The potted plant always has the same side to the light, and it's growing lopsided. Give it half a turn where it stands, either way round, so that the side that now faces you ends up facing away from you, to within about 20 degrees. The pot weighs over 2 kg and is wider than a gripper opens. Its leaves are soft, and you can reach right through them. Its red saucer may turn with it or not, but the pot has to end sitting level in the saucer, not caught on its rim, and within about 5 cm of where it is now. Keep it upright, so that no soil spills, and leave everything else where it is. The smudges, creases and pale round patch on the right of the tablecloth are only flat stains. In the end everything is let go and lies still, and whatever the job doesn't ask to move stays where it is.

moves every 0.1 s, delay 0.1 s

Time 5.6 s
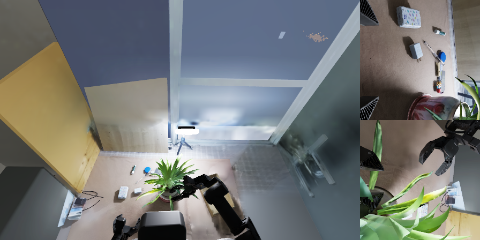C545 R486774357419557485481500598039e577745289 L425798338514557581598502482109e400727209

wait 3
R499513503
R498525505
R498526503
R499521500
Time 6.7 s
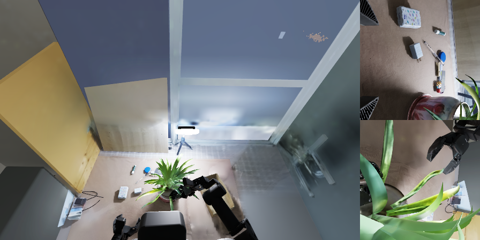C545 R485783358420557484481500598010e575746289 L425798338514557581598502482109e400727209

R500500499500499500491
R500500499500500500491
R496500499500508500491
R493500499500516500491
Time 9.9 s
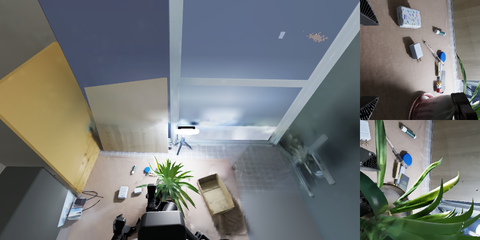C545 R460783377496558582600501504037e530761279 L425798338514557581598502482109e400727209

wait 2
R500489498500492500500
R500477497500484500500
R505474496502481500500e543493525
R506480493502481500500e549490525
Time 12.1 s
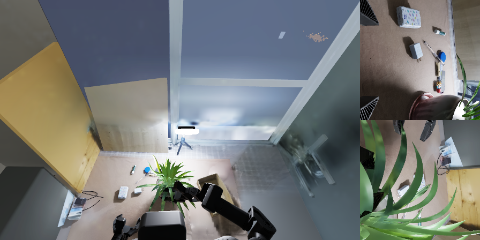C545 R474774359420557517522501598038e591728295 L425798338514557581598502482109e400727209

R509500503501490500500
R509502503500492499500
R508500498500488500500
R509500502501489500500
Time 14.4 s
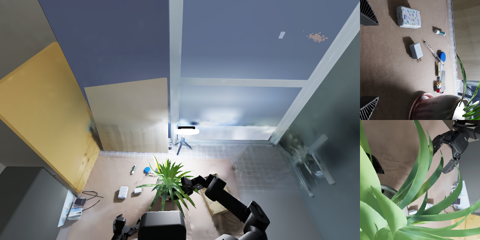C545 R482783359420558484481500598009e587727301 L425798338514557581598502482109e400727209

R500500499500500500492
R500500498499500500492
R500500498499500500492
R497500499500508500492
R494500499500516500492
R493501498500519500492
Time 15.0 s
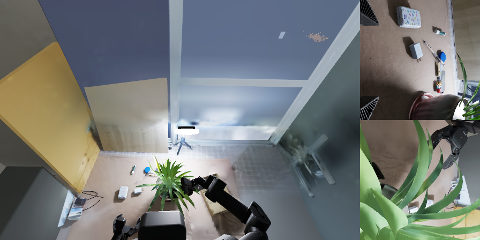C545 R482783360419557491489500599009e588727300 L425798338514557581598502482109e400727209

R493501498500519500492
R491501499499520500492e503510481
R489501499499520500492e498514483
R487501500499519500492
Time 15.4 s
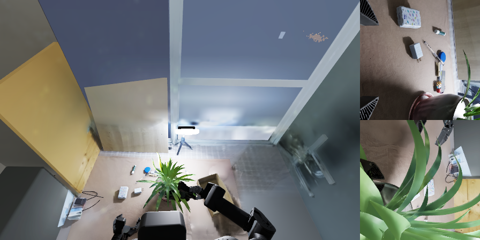C545 R478783361419557515518500598010e591729293 L425798338514557581598502482109e400727209

R486501500500519500492
R485500501500519500492
R486501501499519501492
R486501503499519501492
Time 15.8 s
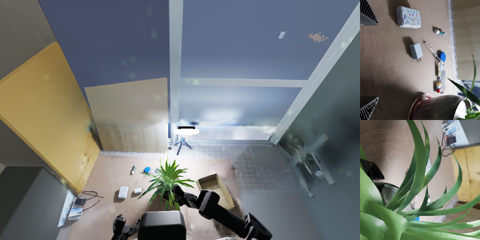C545 R472783363429557540549499587009e585738288 L425798338514557581598502482109e400727209

R486501503499519501492
R486500504499519501492
R486501505499519501492e458533483
R487501507499519501492e454531482
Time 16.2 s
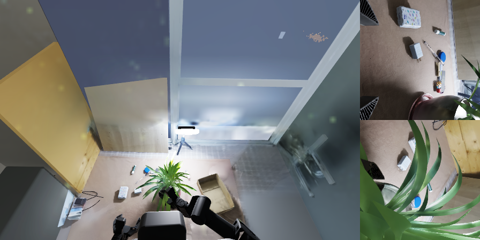C545 R468783366441557557569500573009e575747285 L425798338514557581598502482109e400727209

R489501508499519501492
R490502510499519501492
R491502511499520500492
R492502511499520500492
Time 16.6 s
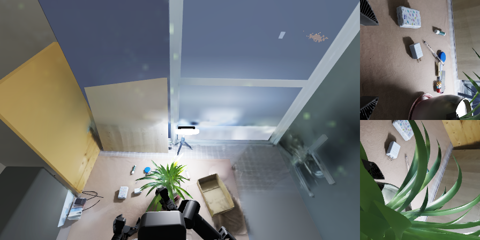C545 R464783370458557571586500551009e556757279 L425798338514557581598502482109e400727209

R493501512499520501492
R494502511499518501492
R495502509499515500492
R496502507499512500492e483499508
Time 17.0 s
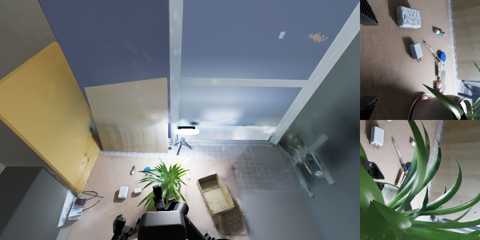C545 R462783376479557579597500526009e539761276 L425798338514557581598502482109e400727209

R497502503500507500492e499498514
R499502504500505500492
R499502506500507500492
R499502507500509500492
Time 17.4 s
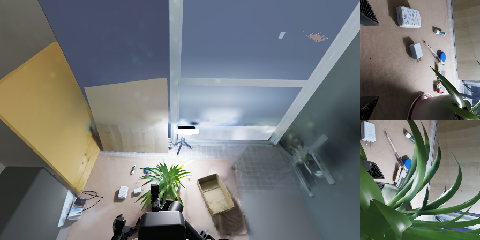C545 R462783378489557581599501512009e534761280 L425798338514557581598502482109e400727209

R499502505499509499492e493497514
R499502504499507500492e498496517
R499501504
hold
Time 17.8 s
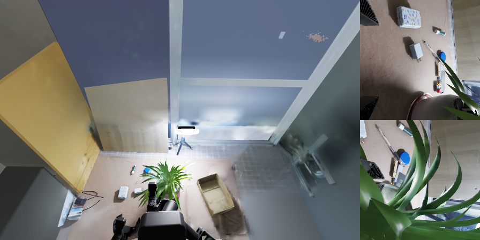C545 R461783380497557582600501503009e531760283 L425798338514557581598502482109e400727209

hold
hold
R500501499500500499530
R500501499500500499530
R500500500500500500525
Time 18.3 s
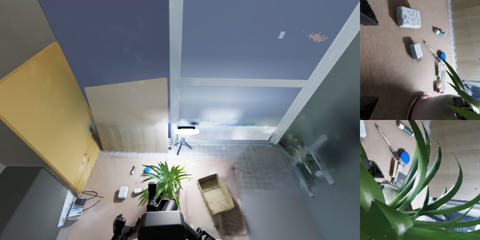C545 R461784380497557582600501503021e531760283 L425798338514557581598502482109e400727209

R501499501500501500509
hold
hold
hold
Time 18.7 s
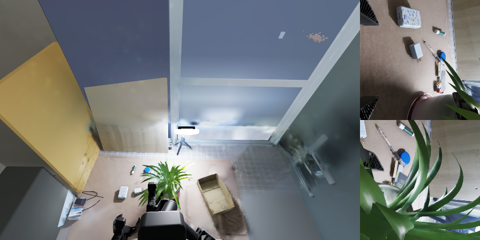C545 R461783380497558582600501503037e533760283 L425798338514557581598502482109e400727209

hold
R505482491502496501500
R509465483504492501500
R516463473506490502500
R519470465506490502500
R518481463504491501540
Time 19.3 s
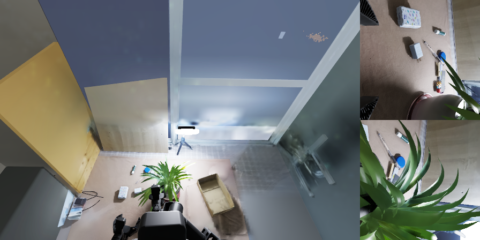C545 R466772372488552584599502513037e541760280 L425798338514557581598502482109e400727209

R515484466504492501540
R513487470503493501540
R513488470503493501540
R514486470503492501532
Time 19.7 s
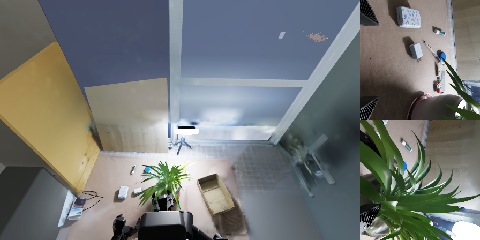C545 R472764358477547585597502525087e559758272 L425798338514557581598502482109e400727209

R514488471503493501521
R513486471503493501509e535485482
R512487470502492501500
R512487473502493501500
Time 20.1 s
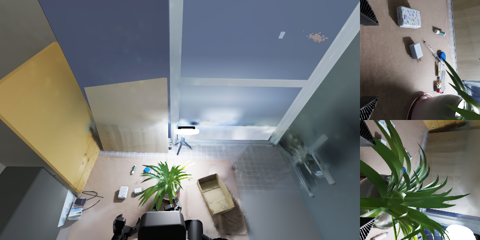C545 R477759348469543585594501533109e571753267 L425798338514557581598502482109e400727209

R508492483502496500500
R510485477502494501500
R507487482502495501500
R503496491
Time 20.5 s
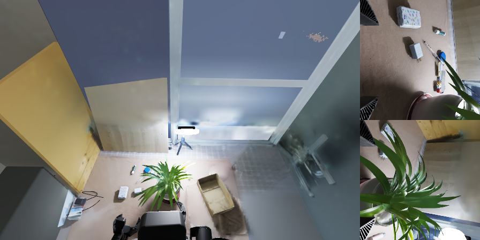C545 R481754340463539584592501540109e582746263 L425798338514557581598502482109e400727209

R498501497
hold
hold
hold
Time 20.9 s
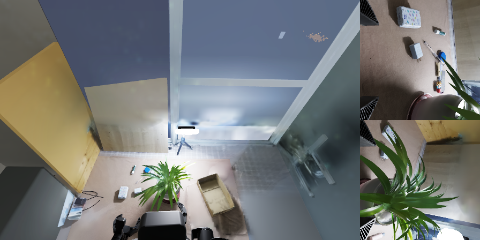C545 R482754339462539584591500541109e584744263 L425798338514557581598502482109e400727209

hold
hold
hold
hold
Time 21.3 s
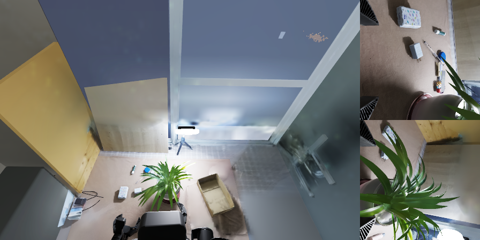C545 R481754338462539584591501541109e584744262 L425798338514557581598502482109e400727209

hold
hold
hold
hold
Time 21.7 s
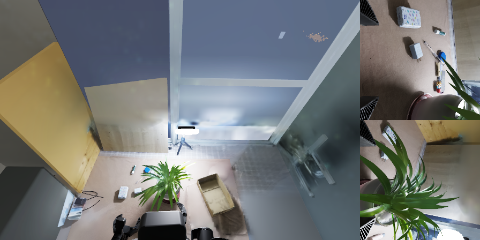C545 R481754338462539584591501541109e584744262 L425798338514557581598502482109e400727209

hold
hold
hold
hold
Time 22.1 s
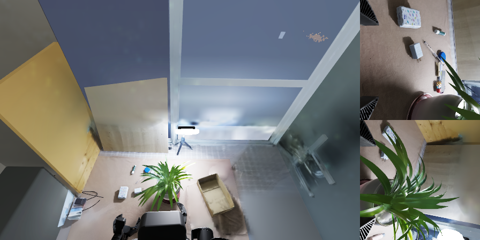C545 R481754338462539584591501541109e584744262 L425798338514557581598502482109e400727209

done
